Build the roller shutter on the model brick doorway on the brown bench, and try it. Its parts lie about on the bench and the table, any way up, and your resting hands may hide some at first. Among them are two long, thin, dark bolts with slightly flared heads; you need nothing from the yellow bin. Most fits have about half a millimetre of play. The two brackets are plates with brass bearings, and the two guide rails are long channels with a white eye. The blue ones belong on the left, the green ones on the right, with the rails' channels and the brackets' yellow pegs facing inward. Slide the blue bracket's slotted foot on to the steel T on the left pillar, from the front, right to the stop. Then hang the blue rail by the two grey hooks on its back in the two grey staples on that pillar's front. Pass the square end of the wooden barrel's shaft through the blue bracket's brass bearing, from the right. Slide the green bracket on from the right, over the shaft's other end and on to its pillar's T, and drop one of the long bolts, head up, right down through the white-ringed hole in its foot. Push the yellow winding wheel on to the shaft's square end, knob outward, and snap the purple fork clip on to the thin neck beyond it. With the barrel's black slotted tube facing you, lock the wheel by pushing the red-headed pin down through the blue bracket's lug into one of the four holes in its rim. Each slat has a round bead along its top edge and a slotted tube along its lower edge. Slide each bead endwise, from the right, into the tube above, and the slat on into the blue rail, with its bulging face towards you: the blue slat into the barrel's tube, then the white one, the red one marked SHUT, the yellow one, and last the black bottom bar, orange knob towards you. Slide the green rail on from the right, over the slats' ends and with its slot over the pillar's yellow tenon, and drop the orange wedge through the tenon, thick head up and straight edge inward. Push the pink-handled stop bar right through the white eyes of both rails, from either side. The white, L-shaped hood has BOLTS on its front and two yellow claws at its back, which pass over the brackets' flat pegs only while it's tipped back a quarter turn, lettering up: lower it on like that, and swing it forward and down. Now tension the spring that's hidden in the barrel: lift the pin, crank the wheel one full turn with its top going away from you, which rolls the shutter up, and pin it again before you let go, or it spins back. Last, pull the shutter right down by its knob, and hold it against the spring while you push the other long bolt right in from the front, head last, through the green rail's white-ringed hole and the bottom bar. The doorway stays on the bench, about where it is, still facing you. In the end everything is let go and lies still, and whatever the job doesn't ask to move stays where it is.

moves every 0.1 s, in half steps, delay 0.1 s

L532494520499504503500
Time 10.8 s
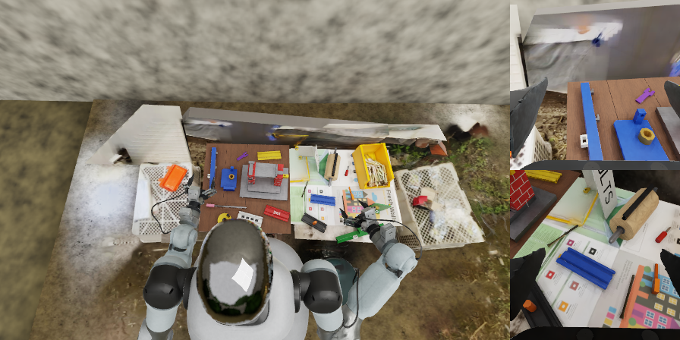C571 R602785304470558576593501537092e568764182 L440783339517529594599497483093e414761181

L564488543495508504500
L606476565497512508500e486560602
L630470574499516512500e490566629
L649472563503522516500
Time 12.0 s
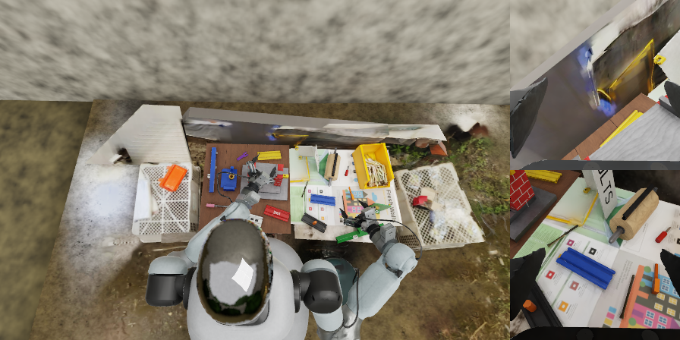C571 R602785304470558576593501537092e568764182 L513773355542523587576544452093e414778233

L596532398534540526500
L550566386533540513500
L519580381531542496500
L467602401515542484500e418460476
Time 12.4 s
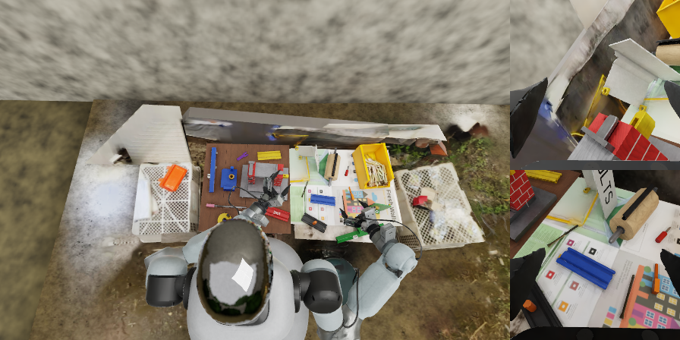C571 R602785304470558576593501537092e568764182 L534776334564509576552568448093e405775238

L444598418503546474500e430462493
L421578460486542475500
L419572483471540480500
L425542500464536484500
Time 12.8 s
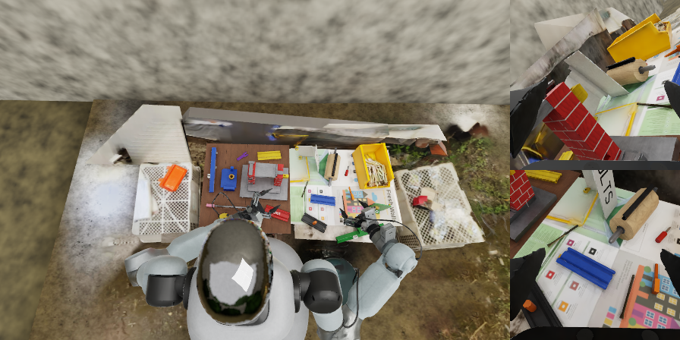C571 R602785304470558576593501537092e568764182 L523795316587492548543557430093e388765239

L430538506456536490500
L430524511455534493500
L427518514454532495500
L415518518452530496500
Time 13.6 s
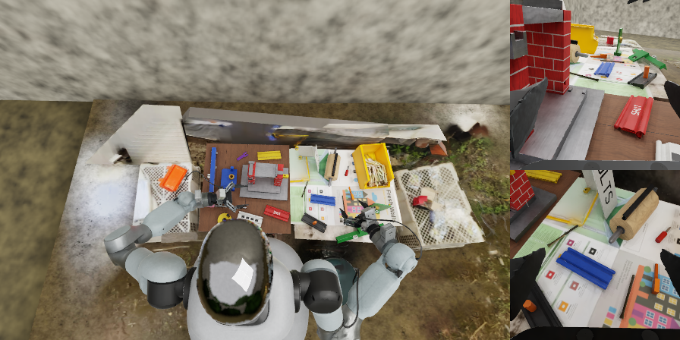C571 R602785304470558576593501537092e568764182 L490806323600503508508487401093e375749257

L422538587459488539500
L437528567464484541500
L448520555467480542500
L453514537466476540500
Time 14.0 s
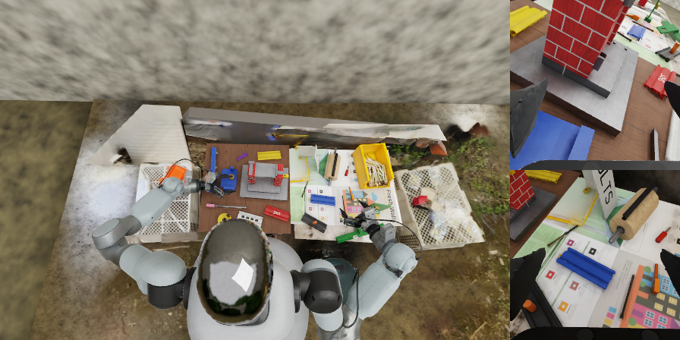C571 R602785304470558576593501537092e568764182 L473815339593534513526462411093e370740261

L460508528469472537500
L467510515470468534500e480476481
L476506511471464531500e487486482
L490504502472462531500
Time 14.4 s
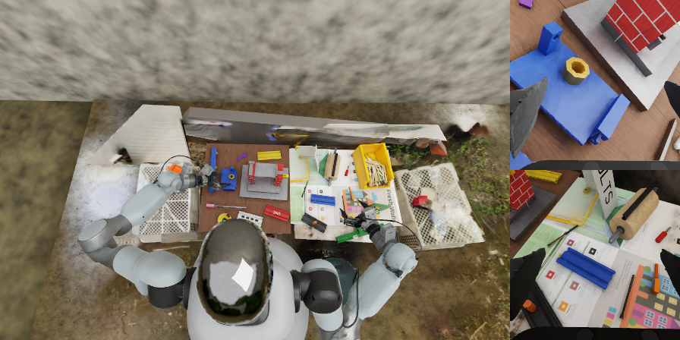C571 R602785304470558576593501537092e568764182 L462819346575563521558454433093e365733259

L498506496473462532500
L512502492473466532500
L520500491472468535500e526504561
L523494493472474540500e538486599
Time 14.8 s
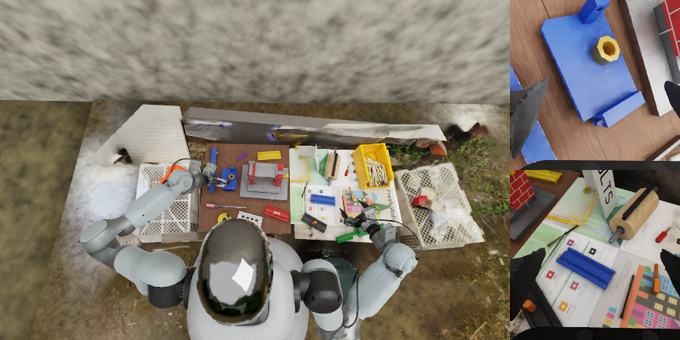C571 R602785304470558576593501537092e568764182 L459822345548584523585461464093e367734262

L516492492470478545500
L519488489469482548500
L516486488467482548500e597488627
L515486495470482545500e597468622
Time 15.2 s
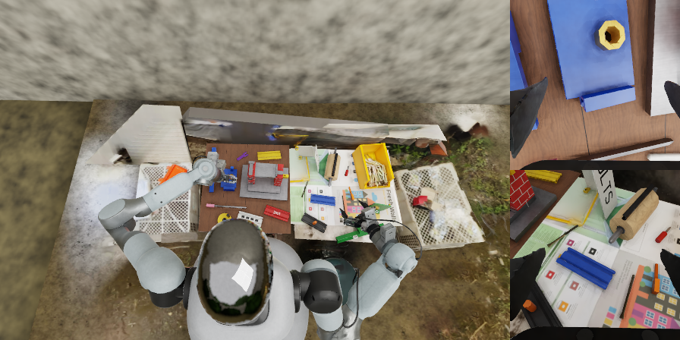C571 R602785304470558576593501537092e568764182 L463821342516598508598485486093e379735282

L506488504477486540500
L498496501482490528500
L501498502487492519500
L497500504494494511500e525464535
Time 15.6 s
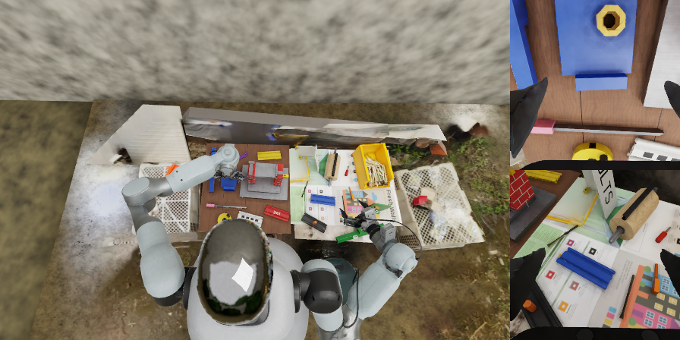C571 R602785304470558576593501537092e568764182 L465818340492599491600508495093e396731300

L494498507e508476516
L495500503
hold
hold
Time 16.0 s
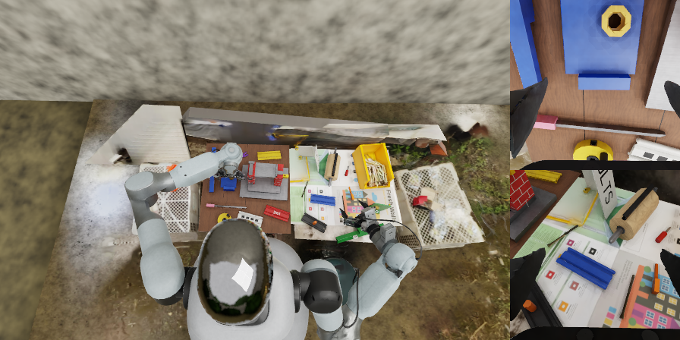C571 R602785304470558576593501537092e568764182 L465818341488599490599512497093e399727303

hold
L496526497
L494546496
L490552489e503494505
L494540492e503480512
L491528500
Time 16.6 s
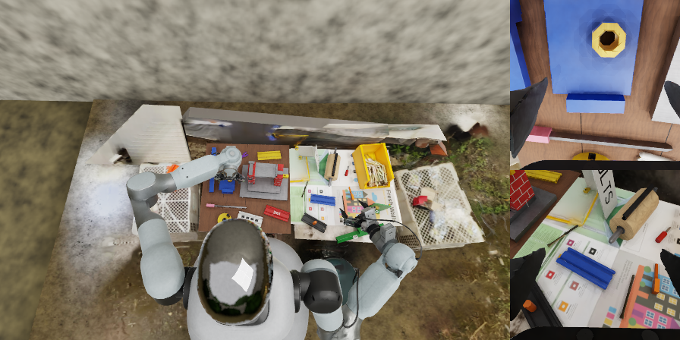C571 R602785304470558576593501537092e568764182 L464826340489599490599511497093e399727303

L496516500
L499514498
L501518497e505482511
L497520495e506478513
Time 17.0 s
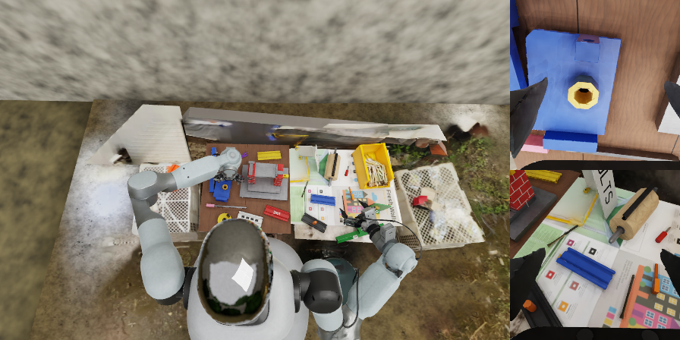C571 R602785304470558576593501537092e568764182 L463830340489599490599511497093e400726304

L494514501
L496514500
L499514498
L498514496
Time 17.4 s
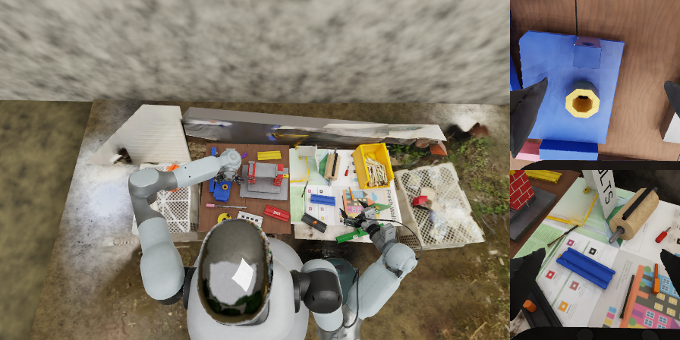C571 R602785304470558576593501537092e568764182 L463832340488599490599511497093e401724306

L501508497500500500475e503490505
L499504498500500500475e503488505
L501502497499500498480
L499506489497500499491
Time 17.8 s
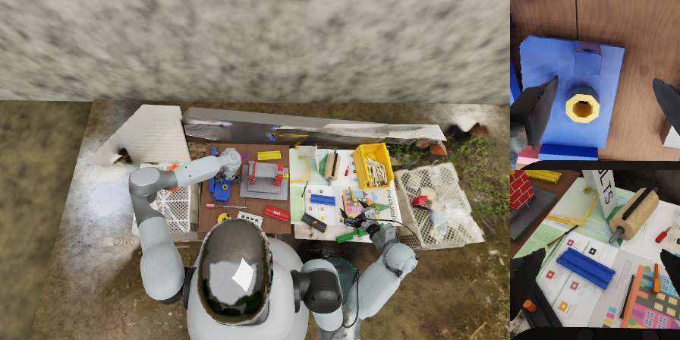C571 R602785304470558576593501537092e568764182 L463832341489599491599511498074e401723306

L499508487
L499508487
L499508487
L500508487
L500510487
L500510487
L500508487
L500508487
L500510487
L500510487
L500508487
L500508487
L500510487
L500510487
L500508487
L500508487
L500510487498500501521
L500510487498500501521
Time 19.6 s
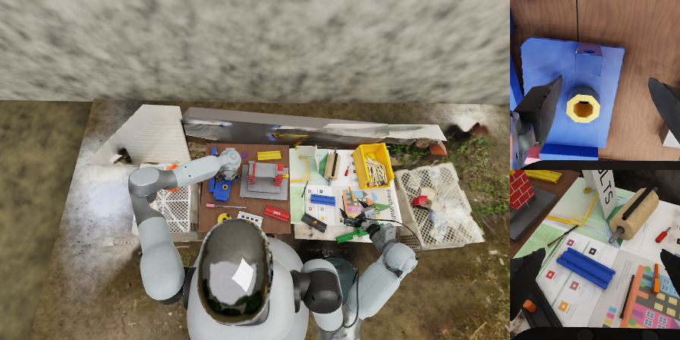C571 R602785304470558576593501537092e568764182 L463832341489599491599511498072e401722306

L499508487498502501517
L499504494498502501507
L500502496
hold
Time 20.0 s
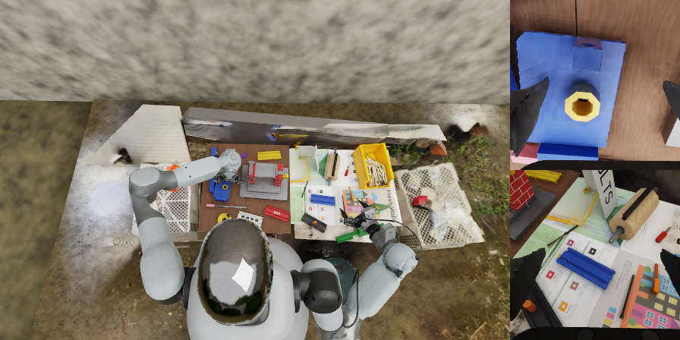C571 R602785304470558576593501537092e568764182 L463833340488599490599511497091e401723306

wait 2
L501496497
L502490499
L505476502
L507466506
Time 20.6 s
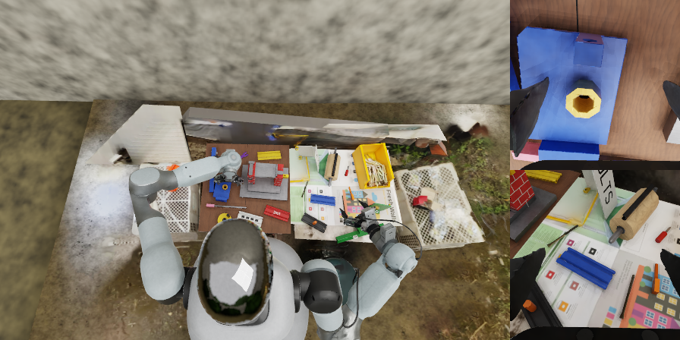C571 R602785304470558576593501537092e568764182 L462832339488599489599512497091e401722306

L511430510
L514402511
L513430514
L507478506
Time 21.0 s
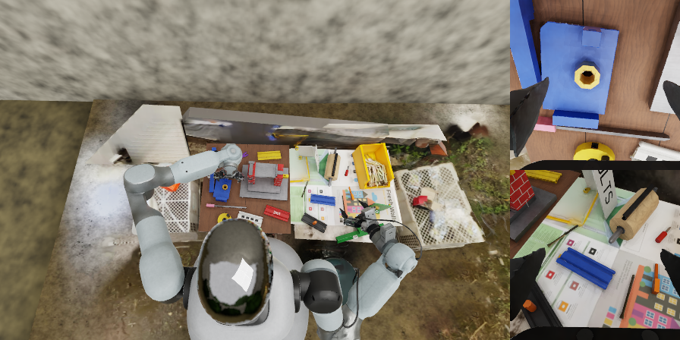C571 R602785304470558576593501537092e568764182 L464819341488599490599512497091e400717308

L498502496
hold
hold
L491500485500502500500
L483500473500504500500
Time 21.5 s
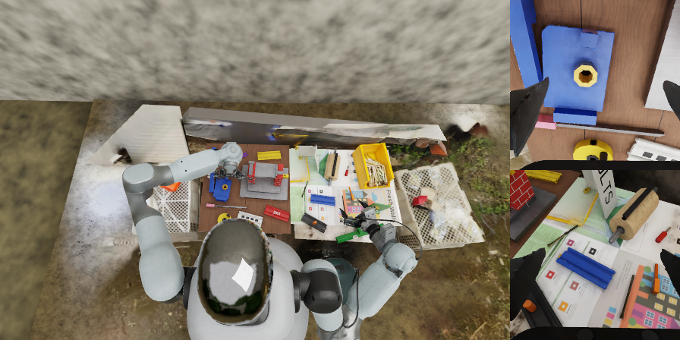C571 R602785304470558576593501537092e568764182 L465817341488599490599512497091e399715307

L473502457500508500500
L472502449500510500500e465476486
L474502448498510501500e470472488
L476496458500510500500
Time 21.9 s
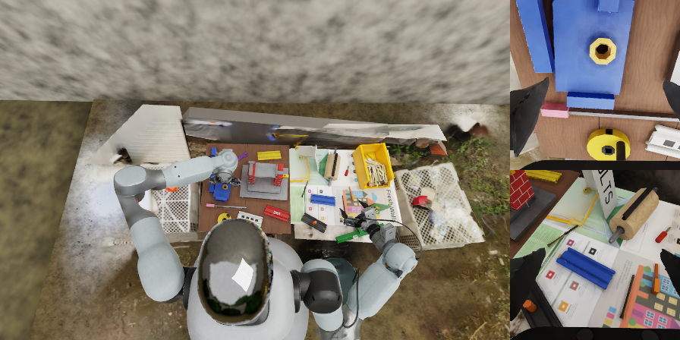C571 R602785304470558576593501537092e568764182 L459818333487599490599512492091e393713304

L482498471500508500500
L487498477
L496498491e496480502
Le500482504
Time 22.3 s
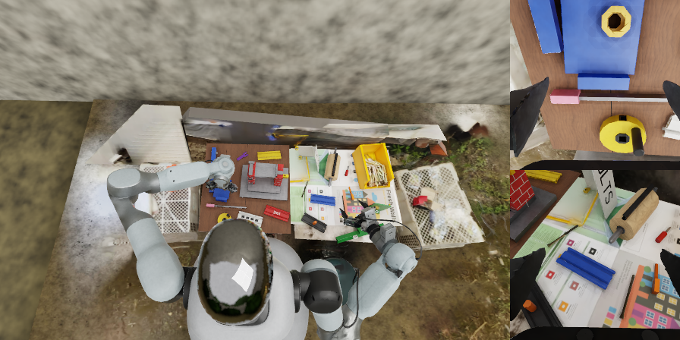C571 R602785304470558576593501537092e568764182 L456818327487599490598512488091e389711303

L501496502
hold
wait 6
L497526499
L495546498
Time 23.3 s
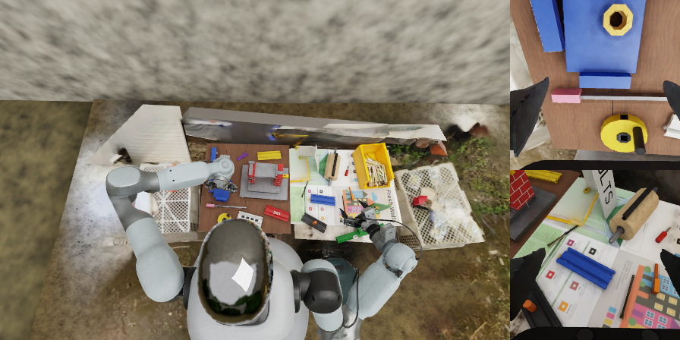C571 R602785304470558576593501537092e568764182 L456818327487599491598512487091e389710303

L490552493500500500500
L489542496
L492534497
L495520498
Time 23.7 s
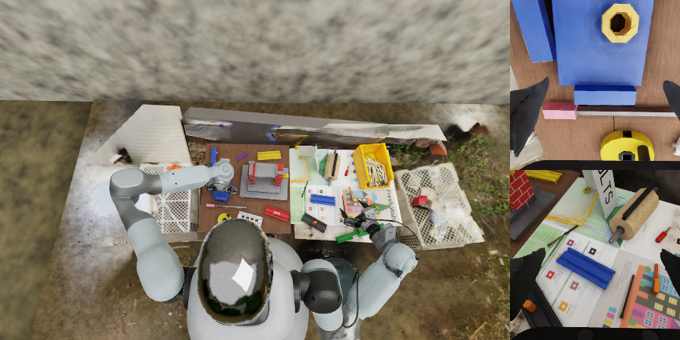C571 R602785304470558576593501537092e568764182 L455826326487599492598512487091e390713303

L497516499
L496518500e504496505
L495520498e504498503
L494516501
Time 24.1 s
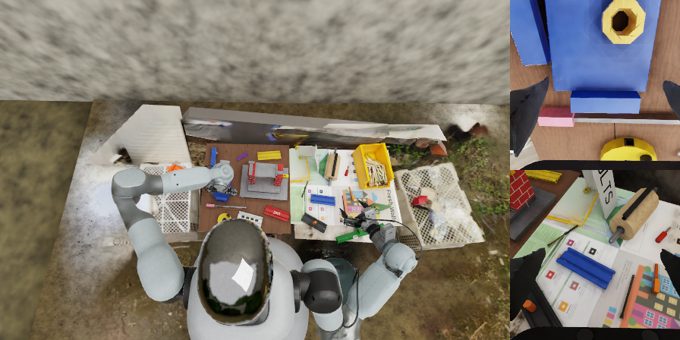C571 R602785304470558576593501537092e568764182 L454830325487599491598511487091e391714303

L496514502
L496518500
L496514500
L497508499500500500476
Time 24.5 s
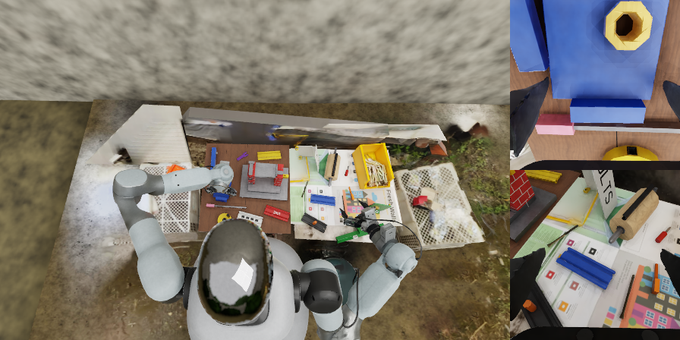C571 R602785304470558576593501537092e568764182 L454832326487599492598512487091e391715303

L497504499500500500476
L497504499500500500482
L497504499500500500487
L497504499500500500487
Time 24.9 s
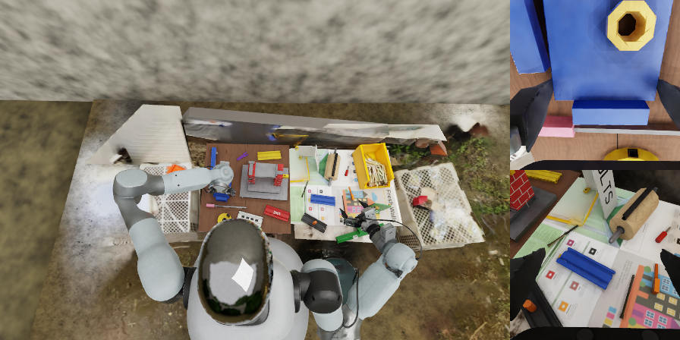C571 R602785304470558576593501537092e568764182 L454833326487599492598512487082e391715303

L497502499500500500487
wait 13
L499476498
L500450500501500497490
L512434507507506488490
L519432513515510480490
L526452508520516471490
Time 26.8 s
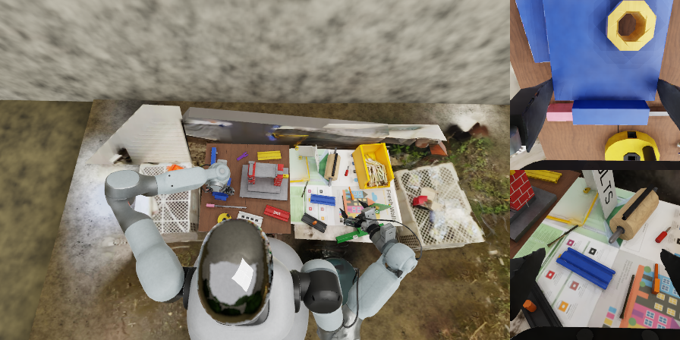C571 R602785304470558576593501537092e568764182 L453826326490599494599509486082e387712301

L532470507523520465490
L530476499522520463490
L531478496522520463490
L530472499525520464490
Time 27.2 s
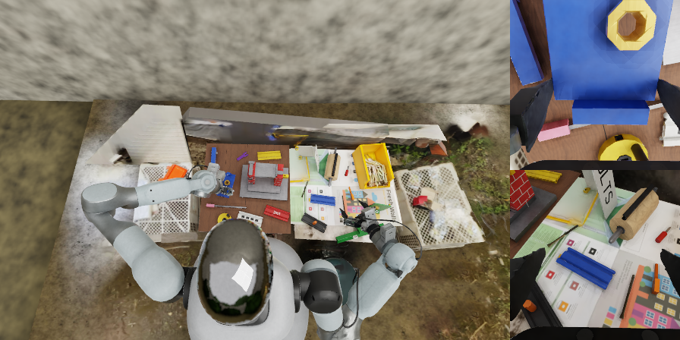C571 R602785304470558576593501537092e568764182 L459819329517598512595487471082e372708287

L530468499526520466490
L531466495524522467490e460484439
L531464495524522467490
L527462496525522468490
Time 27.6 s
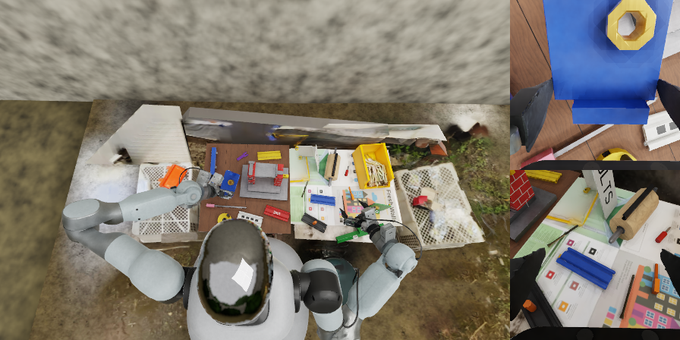C571 R602785304470558576593501537092e568764182 L464814329541588524585472455082e363707274

L527460496527522468490
L531462495525524468490
L530464499526524470490
L535464504527524472490
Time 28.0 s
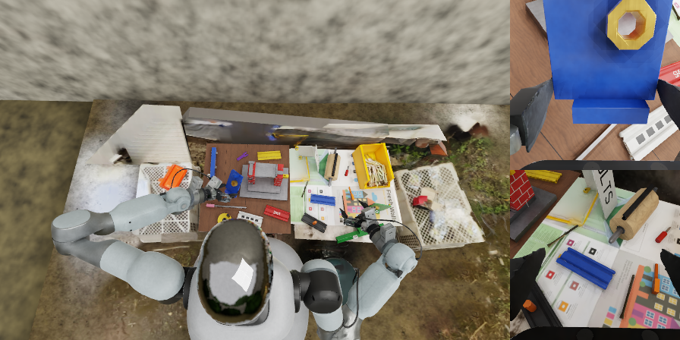C571 R602785304470558576593501537092e568764182 L471806328566570529567465435082e358705265

L535466499527524472490
L536464501529524473490
L535466499528524474490
L534466497528526474490
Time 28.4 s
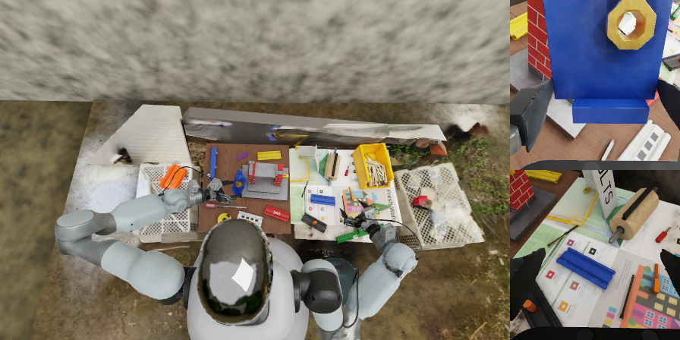C571 R602785304470558576593501537092e568764182 L479798327584547527545468417082e359707265

L532464498529526473490
L533464500529524473490e519540522
L533466500529522473490e524548522
L537470509531520472490
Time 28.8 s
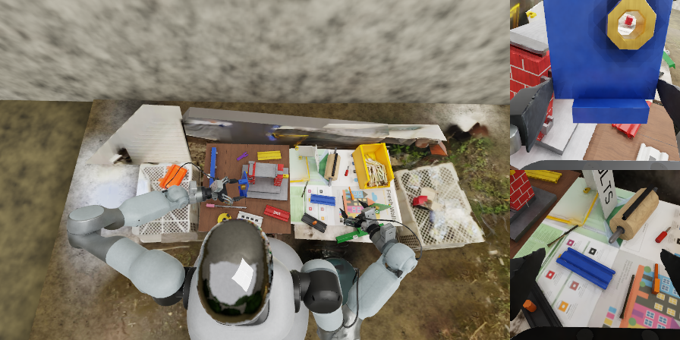C571 R602785304470558576593501537092e568764182 L488789325596521515519482403082e363715271

L542478518533520471490
L530490535522512481490
L515502550512504492490e527548511
L504498547507500497490e515542495
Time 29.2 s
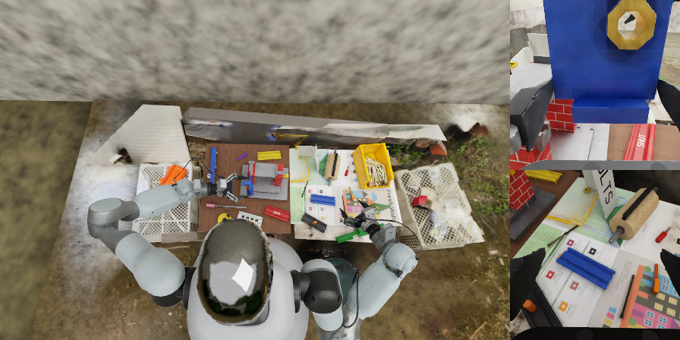C571 R602785304470558576593501537092e568764182 L495785326600504505505497400082e370724278

L505496535
L505496520
L503494512
L501494506
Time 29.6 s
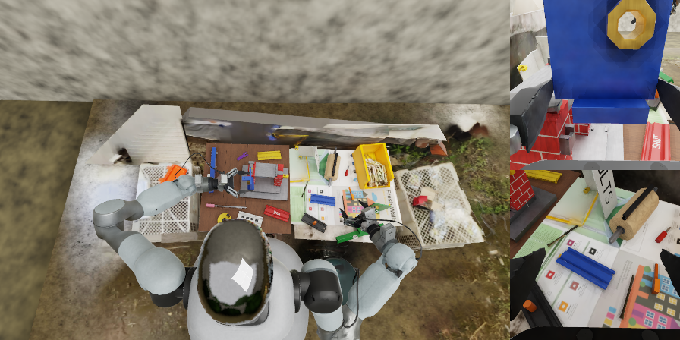C571 R602785304470558576593501537092e568764182 L496786332600503505505500400082e372729278

L501494506
L501494506
L501494506
L503494505
L502496504
L501496502
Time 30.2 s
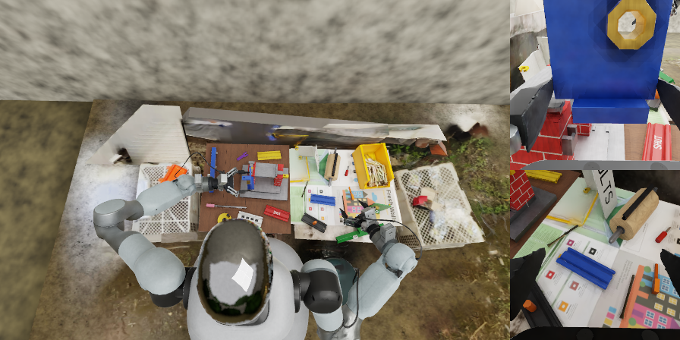C571 R602785304470558576593501537092e568764182 L496785333600502505505500400082e372729278

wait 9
L500500504501500497490
L499498507503498496490
L501502513
L502506514e505526487
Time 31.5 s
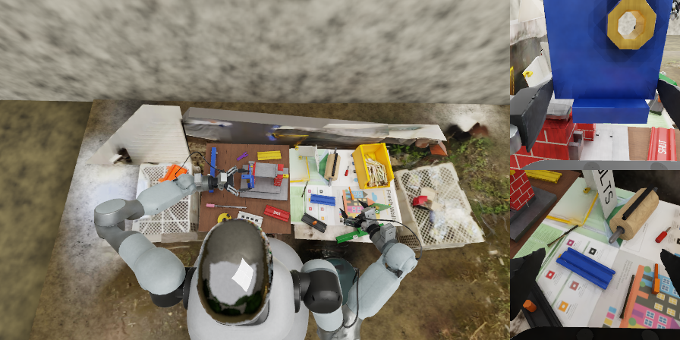C571 R602785304470558576593501537092e568764182 L496784334600500506506501400082e373729278

L502506510e505530482
L500508504
L499510503
L499510503
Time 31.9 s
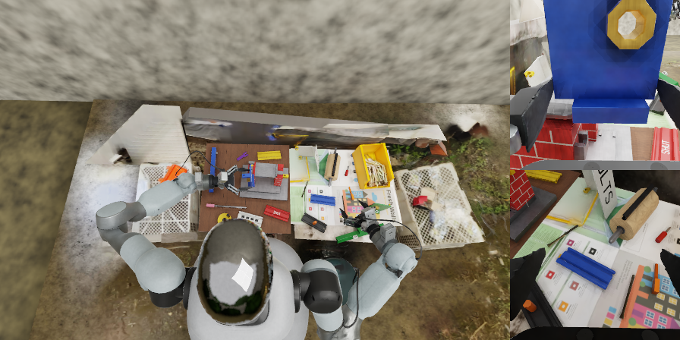C571 R602785304470558576593501537092e568764182 L497785335600500506506501400082e374733276

L495508504500512500490e516524501
L493504508500526500490e532532516
L494502520500518500490
L494506525499506503490
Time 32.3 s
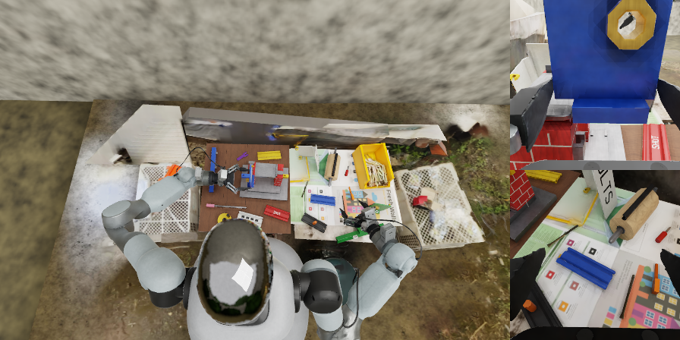C571 R602785304470558576593501537092e568764182 L497785335600500493493502400082e377737278

L496504524
L496500524e505512497
L496498524e504512494
L496498524
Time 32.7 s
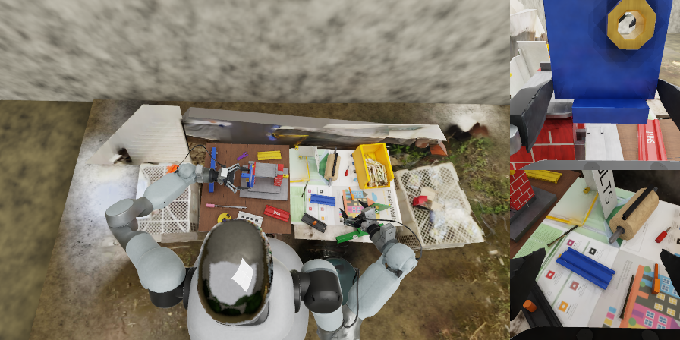C571 R602785304470558576593501537092e568764182 L497786335599501489489501401082e379738279

L496498524
L496498524
L496498524
L496498524
L496498524
L496498524
L496498524
L496498524
L496498524
L496498524
L496498515500486500490
L498496505500478500490
L498494496500476500490
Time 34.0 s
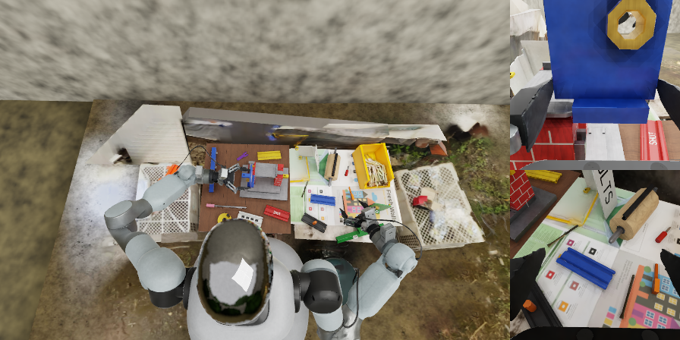C571 R602785304470558576593501537092e568764182 L497786335600501494494501400082e378739277

L499494487500480500490
L504494480501492497490e486510465
L504494485e497514479
L503500496
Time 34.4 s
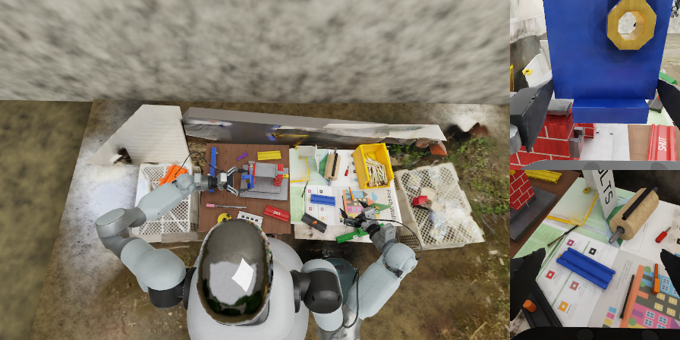C571 R602785304470558576593501537092e568764182 L496785334600501505505502400082e373738270

L503502496
L503504496
L503504496
L503504496
L503504496
L503504496
L501502497
hold
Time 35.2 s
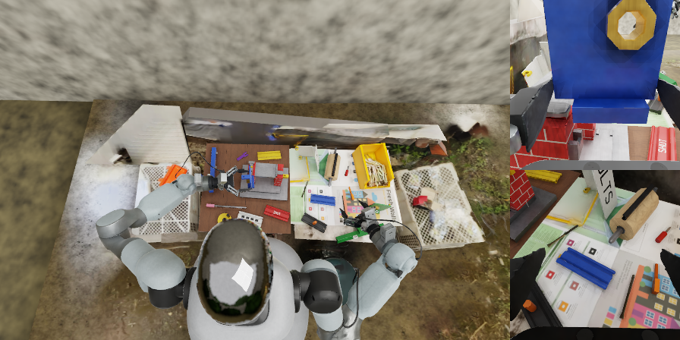C571 R602785304470558576593501537092e568764182 L496785334600500505505502400082e373739270

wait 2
L500502500499500503490
hold
L500500509
L499500516
L500500513e506514493
